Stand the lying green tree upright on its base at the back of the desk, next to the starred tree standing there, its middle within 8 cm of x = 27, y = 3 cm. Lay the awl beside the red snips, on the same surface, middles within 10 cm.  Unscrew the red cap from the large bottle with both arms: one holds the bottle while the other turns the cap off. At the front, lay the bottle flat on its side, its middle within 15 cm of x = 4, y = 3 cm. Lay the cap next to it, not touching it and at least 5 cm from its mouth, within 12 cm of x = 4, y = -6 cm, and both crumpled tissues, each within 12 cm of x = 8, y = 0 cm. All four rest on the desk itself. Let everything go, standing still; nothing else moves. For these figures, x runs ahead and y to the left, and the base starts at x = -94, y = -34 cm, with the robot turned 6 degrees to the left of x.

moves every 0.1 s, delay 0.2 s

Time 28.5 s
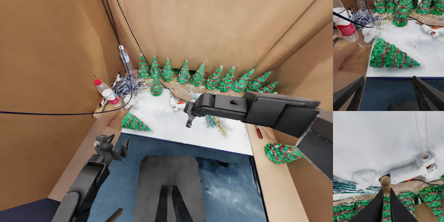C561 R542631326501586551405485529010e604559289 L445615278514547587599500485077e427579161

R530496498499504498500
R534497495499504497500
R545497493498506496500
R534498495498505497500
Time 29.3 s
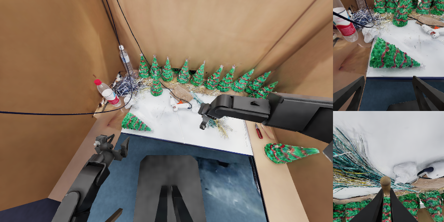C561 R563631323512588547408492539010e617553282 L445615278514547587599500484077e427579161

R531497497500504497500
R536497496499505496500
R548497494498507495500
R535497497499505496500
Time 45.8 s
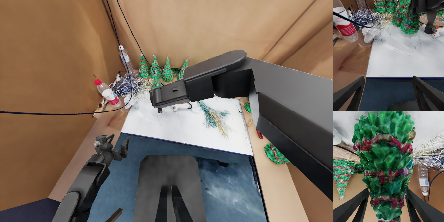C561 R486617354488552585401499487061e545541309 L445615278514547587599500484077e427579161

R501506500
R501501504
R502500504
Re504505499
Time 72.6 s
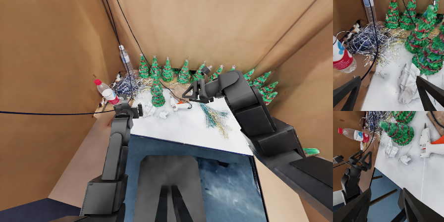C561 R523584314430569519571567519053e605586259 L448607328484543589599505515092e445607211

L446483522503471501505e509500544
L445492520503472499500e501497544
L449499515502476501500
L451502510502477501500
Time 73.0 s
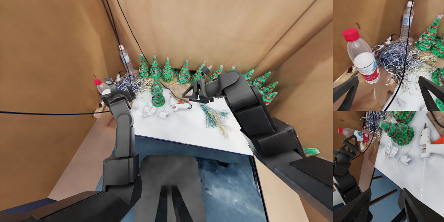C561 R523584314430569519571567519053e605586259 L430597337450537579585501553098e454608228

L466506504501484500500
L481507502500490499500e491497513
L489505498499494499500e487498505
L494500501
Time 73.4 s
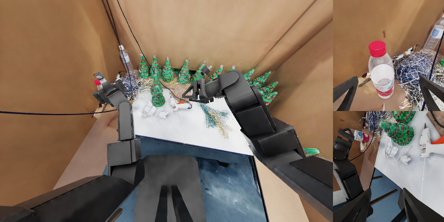C561 R523584314430569519571567519053e605586259 L416598340432535565569498573098e455607238

L492496500
L491496499
L491496499
L491496499
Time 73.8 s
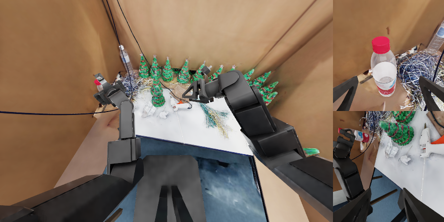C561 R523584314430569519571567519053e605586259 L417599340432536564569499573098e454607239

L493497499
L497498500
hold
L498499500
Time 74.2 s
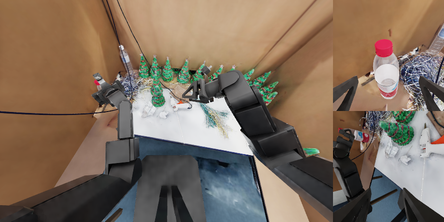C561 R523584314430569519571567519053e605586259 L415598340432535564568500573098e452607239

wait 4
L498502502
L496505503
L491513507
L488519509e484497504
L485522509e483496505
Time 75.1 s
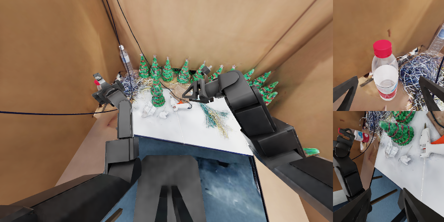C561 R523584314430569519571567519053e605586259 L415599342432534565569499572098e451607240

L486520510498500503500
L493521511
L494521508
L493515504
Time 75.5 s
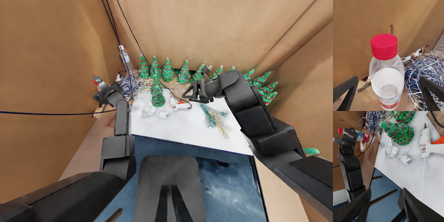C561 R523584314430569519571567519053e605586259 L409606346431533565569500573098e447606242

L492512502
L493509502
L494509503e493498502
L494509502e492498502
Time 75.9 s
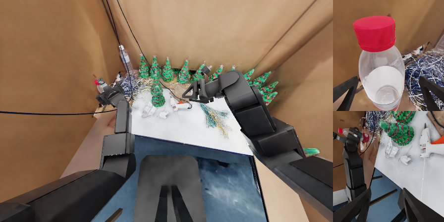C561 R523584314430569519571567519053e605586259 L408611348431534565569500573098e446605243

L494506502
L499507503
L500507504
L500506503
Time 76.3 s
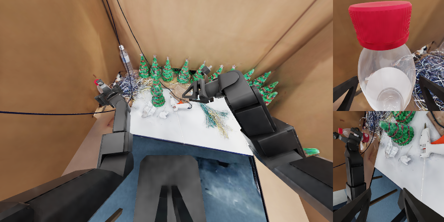C561 R523584314430569519571567519053e605586259 L405614349431534564568500573098e444605244

L500504501500501500494
L500502500500501499494
L500502499499500500488
L499501498499500500488
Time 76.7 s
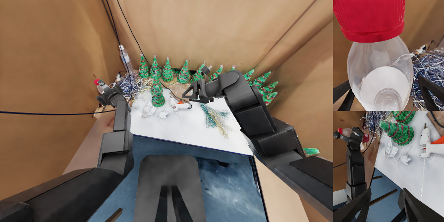C561 R523584314430569519571567519053e605586259 L405615350432534565569500573092e444605245

L500501499499500500488
L499500499500500500488
L500500499500500500488
L500500499500500500488
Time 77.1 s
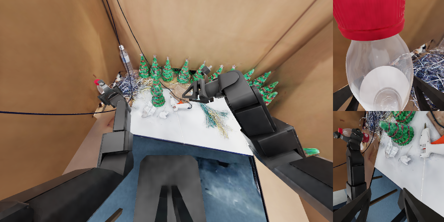C561 R523584314430569519571567519053e605586259 L405615350432534565569500573073e444605245

L500500499500500500488
L500500499500500500488
L500500499500500500488
L500500499500500500488
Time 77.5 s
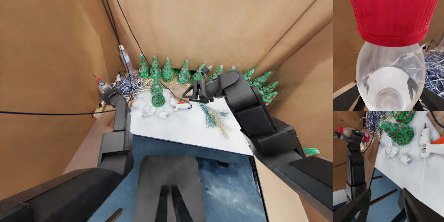C561 R523584314430569519571567519053e605586259 L405615350432534565569500573060e444605245

L500500499500500500494
L500500499500500500494
L500500499500500500494
L500501499500500500504
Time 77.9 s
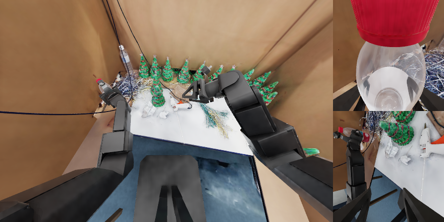C561 R523584314430569519571567519053e605586259 L405615350432534565569500573059e444605245

hold
hold
hold
hold
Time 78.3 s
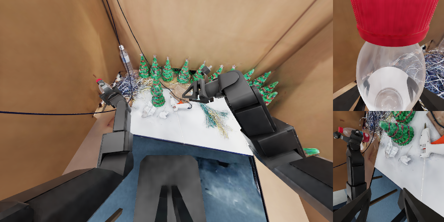C561 R523584314430569519571567519053e605586259 L405615350432534565569500573059e444605245

L500496500499500499500
L501492500
L504478500499501502500
L509465500500502504500
L521451501502506507500
L532446501502510509500
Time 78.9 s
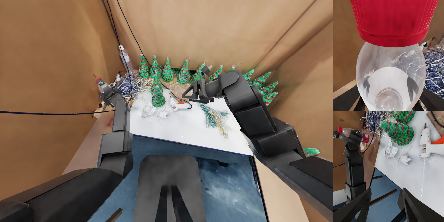C561 R523584314430569519571567519053e605586259 L406612348432538563569502572059e443605244

L545452498502514511500
L551459494501515513500
L558468492500516514500
L560472491500517514500
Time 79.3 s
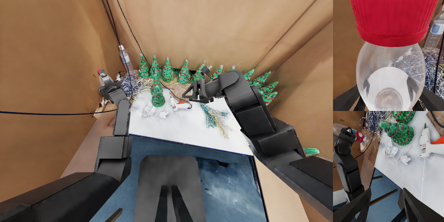C561 R523584314430569519571567519053e605586259 L421596346438530572578514561059e442605241

L562480489500517513500
L561485486500517513500
L561495483498517513500
L561499480498517513500
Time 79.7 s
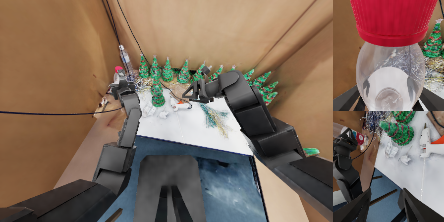C561 R523584314430569519571567519053e605586259 L443590342450522584585532542059e442607234

L559506479498517513500
L558509478498517513500
L556513477497517513500
L556514477497517513500
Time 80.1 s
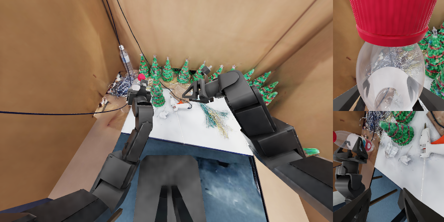C561 R523584314430569519571567519053e605586259 L466594334467518592584550521059e443607227

L554517479498516513500
L554522481497516512500
L548529485496515511500
L543530487496513510500
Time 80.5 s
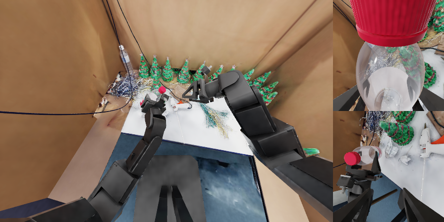C561 R523584314430569519571567519053e605586259 L486600325484518597577564501059e443608223

L530523492498509508500
L522516495499506505500
L512507498500503503500
L509501499
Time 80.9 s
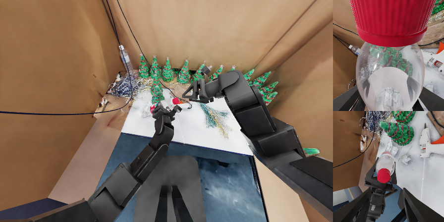C561 R523584314430569519571567519053e605586259 L497610322494520598569572489059e444608222

L507497500
L507497500
L507497500
L507497500
L505497500
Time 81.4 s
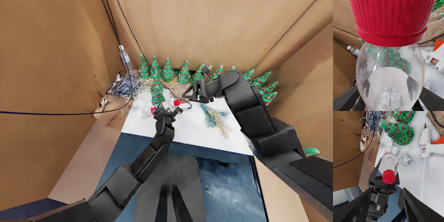C561 R523584314430569519571567519053e605586259 L498611322495521598568572488059e444608222

L504497501
L503497501
L503497501
L502497501
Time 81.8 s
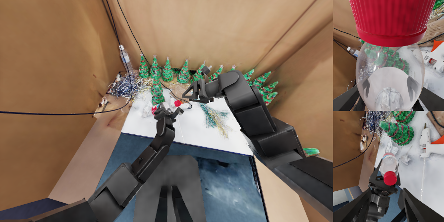C561 R523584314430569519571567519053e605586259 L499611321496521598568573488059e444608222

L502497501
L501498501
L500498501
hold
hold
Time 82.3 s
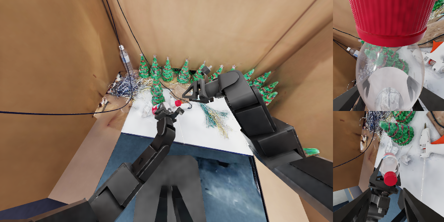C561 R523584314430569519571567519053e605586259 L499611321496520598568572488059e444608222

hold
R498502499
R496506499
R491514497e504497499
R486520495e502499498
R493518494498498499500
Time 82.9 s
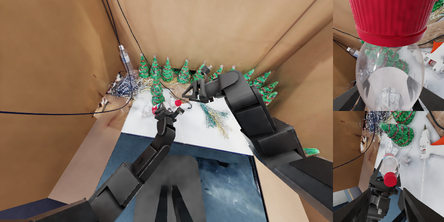C561 R522584315429568521571568520053e605586259 L499611321496520598568572488059e444608223

R494515498
R492516499
R490516497e497501500
R489513498e496501502
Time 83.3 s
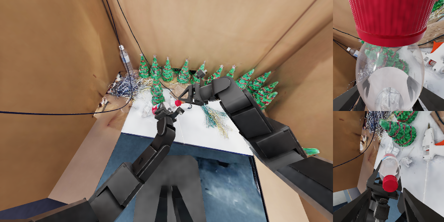C561 R519589314429568521571567521053e605586259 L499611321496520598568572488059e444608223

R490510498
R491508500
R490507500
R490506499
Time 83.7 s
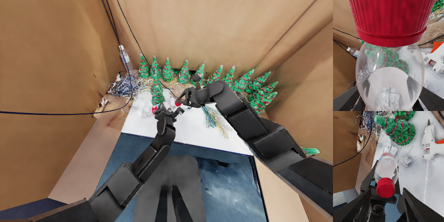C561 R517594314430569521572567520053e605586259 L499611321496520598568572488059e444608223

R491506499
R490506499
R490505499
R493503499499500500495
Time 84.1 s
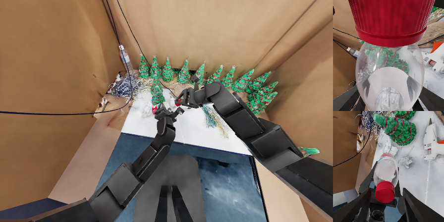C561 R515595315430568520571567520053e604587260 L499611321496520598568572488059e444608223

R496502499499500500495
R495501498499499501490
R495501498499500501490
R496501499499500501490
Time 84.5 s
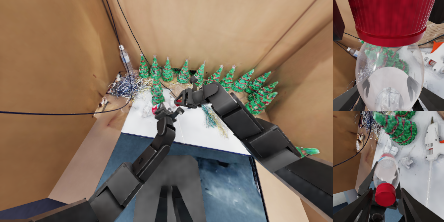C561 R514596315430569520571567520044e603587260 L499611321496520598568572488059e444608223

R496500499500499501490
R498501499500500500490
R499500499500500500490
R498500499500500500490
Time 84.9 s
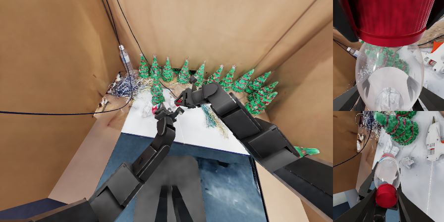C561 R513596315429568520571568520032e602588260 L499611321496520598568572488059e444608223

R498500499500500500495
R498500499500500500495
R499500499500500500495
R499500498500500500505
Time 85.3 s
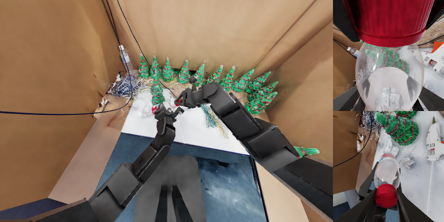C561 R513596315430568520571568520032e602588260 L499611322495520598568572488059e444608223

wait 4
R500499502497496501500
R500500505494494501500
R501499506495496501500
R502499505514484497500 L501498500
R501498503531469495500 L501497500
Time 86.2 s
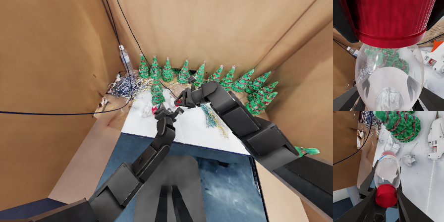C561 R513597315429569513570569520032e604586261 L499611322495521598568573488059e444608223

R506500501537465492500 L505498498
R507501503537466492500 L506498498
R507501503537466492500 L505499498
R507501504536466491500 L505499499
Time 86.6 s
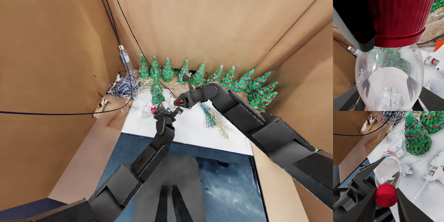C561 R512596315427567512548538579032e610579265 L498611322494520598568573489059e444608222

R507500504536466492500 L505499499
R506499505536466493500 L504499499
R505498505535467493500 L504498499
R503497504535467493500 L504497499
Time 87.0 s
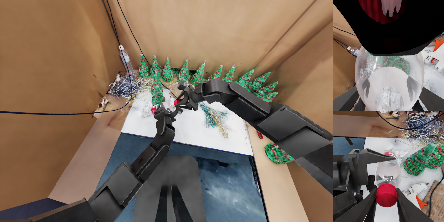C561 R513596315428568512499481598032e614570272 L498612322494521598568573488059e444608222

R502496503536466494500e496494509 L505495499
R500494503536466494500e499489510 L504493499
R499491503536466495500 L504492499
R500492498537464494500 L505491500502501498500
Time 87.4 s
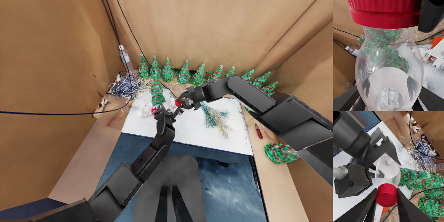C561 R514598316428569512452439562032e614563277 L498613322494523597567573487059e444608222

R503495494537463493500 L506491499502501498500
R503496493536463492500 L506492499
R503497493536464492500 L506493499
R503497495535465493500 L506493499
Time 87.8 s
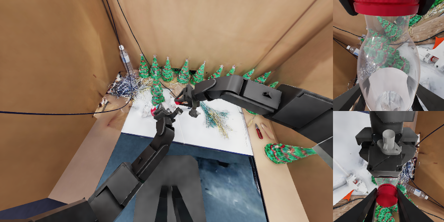C561 R513597317428568513430429490032e617552282 L497613322494521598567573488059e444608223

R504497496519480496500 L506494499
R505497500504496498500 L503497500
R504496502 L502497500
R504496502 L502497500
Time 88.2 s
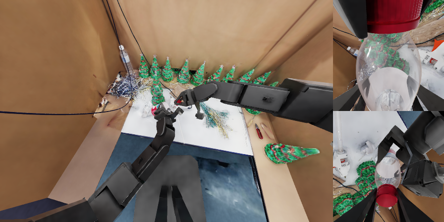C561 R513597316429569513436444448032e618545285 L498612321495521598568573488059e444608223

R504495502 L502497500
R504496502 L502497500
R504495502 L502497500
R504496502 L502497500
R505494502 L502497500
R507492501 L502497500
R509490501 L502497500
R509489500 L501497500
R508490500
R508489501 L497500500
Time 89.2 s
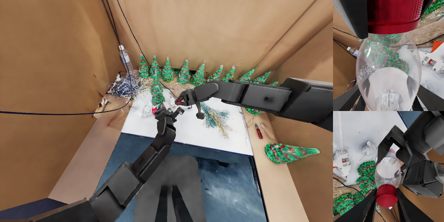C561 R514596316429569513436444448032e619544284 L500611321496520598568572488059e445608223

R509488500 L496500501
R509489501 L496501501
R500500500500500500500 L496501501
R500500500 L496501501
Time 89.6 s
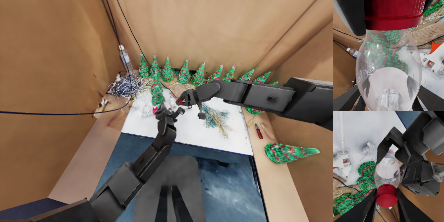C561 R515595315429569512436443448032e620543284 L500611321496520598568572488059e445608223

R501498501 L497500500
R502497501 L498501500
R502497502 L498501500
R504496502 L498501500
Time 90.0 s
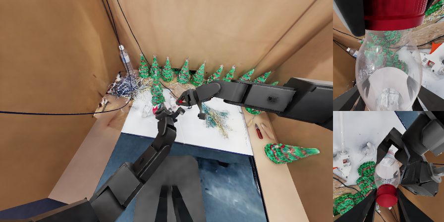C561 R515595315429569512436443448032e620543284 L500611321496520598568572488059e445608223

R506494501 L498501500
R508492501 L498501500
R509490501
R509491501
R510490501
R510489501
R510490502
R509491502
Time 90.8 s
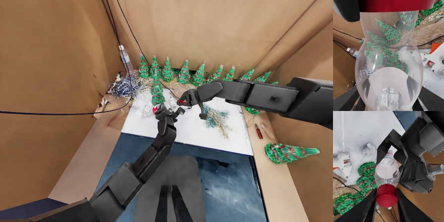C561 R516594314429570511436443448032e621542283 L500611321496520598568572488059e445608223

R509490502
R509490502
R507491503
R506492505
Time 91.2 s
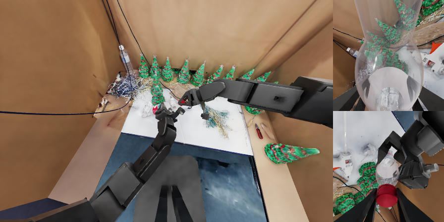C561 R518593313429570510436443448032e622541282 L500611321496520598568572488059e445608223

R506493505
R506493505
R505494505
R502495503
